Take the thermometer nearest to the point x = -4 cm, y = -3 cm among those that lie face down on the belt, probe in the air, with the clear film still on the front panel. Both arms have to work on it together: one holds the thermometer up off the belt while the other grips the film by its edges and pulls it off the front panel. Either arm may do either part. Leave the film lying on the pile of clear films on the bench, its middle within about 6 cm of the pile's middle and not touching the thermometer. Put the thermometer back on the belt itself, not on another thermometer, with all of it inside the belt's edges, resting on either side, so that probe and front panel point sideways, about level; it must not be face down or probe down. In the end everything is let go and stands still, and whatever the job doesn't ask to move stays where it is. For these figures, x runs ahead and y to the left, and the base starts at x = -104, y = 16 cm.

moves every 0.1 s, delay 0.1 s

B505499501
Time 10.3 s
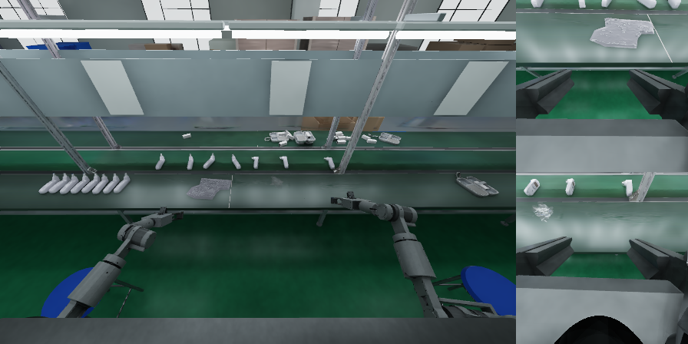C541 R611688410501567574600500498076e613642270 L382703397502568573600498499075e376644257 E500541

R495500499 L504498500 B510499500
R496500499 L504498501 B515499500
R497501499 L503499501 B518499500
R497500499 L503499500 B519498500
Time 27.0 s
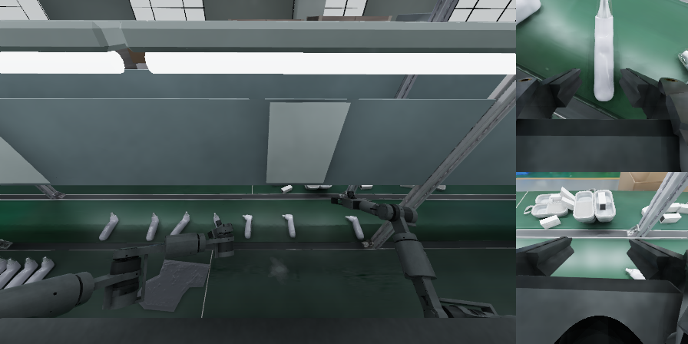C541 R616692416502567574600501498075e618645276 L447730389475584548590501544056e408631309 E500541

L500504502
L501503501
L501503501
L501503501
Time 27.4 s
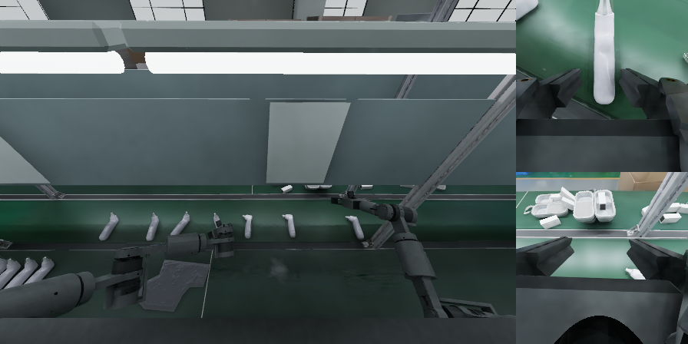C541 R616692416502567574600500498075e618645276 L447731390475584548590501544056e409630310 E500541

L501504500e499497505
L500503501e499496506
L500502502
L500503501
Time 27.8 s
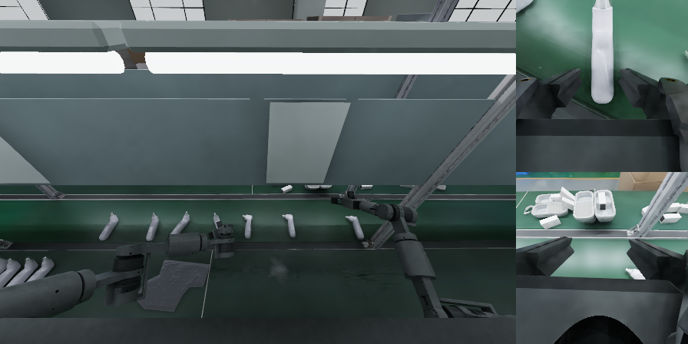C541 R616692416502567574600501498075e618645276 L447732390475584548590501544056e410629311 E500541

L500504501
L501504501
L501503501
L500503500
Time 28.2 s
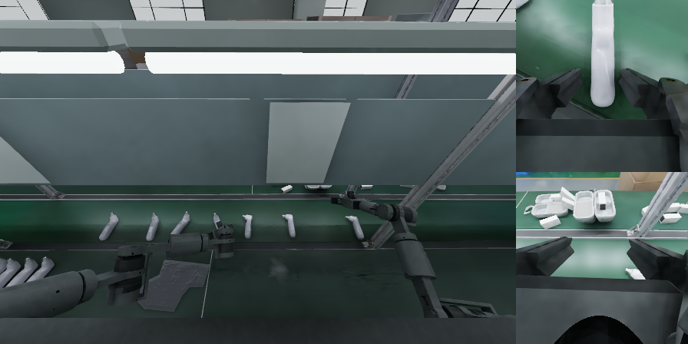C541 R616692416502567574600501498075e618645276 L447734391475584548590501544056e411629311 E500541

Le498497504
Le498497505
hold
hold
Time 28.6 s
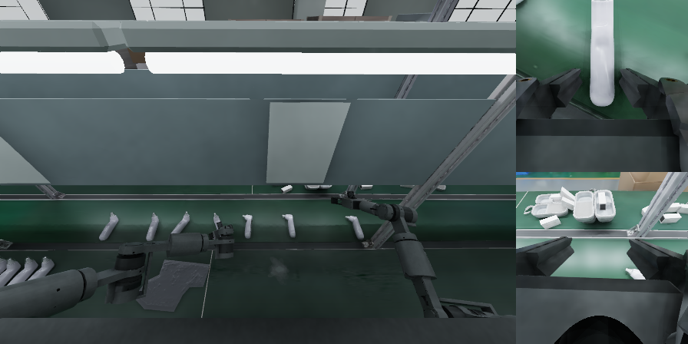C541 R616692416502567574600501498075e618645276 L448735390475584548590501544056e412628311 E500541

hold
L500499500500500500460
L500499500500500500460
L500500500500500500460
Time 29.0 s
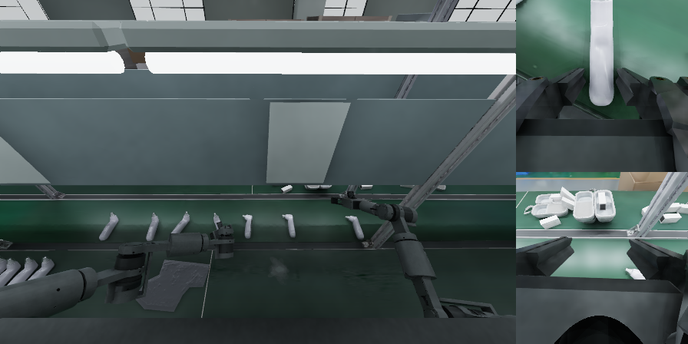C541 R616692416502567574600501498075e618645276 L448734390475584548590501544033e412628311 E500541

L500500500500500500468
L501500500500500500468
L500500500500500500468
L500494500
